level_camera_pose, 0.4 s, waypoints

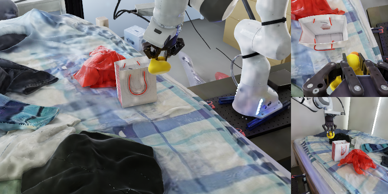R 52 524 997, -8 89 45, 97 -2 22, 29. Camera 735, 0 56 83, 100 -1 0
R513631499492589545597498522029

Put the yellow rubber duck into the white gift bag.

R506625506501599512595495531000
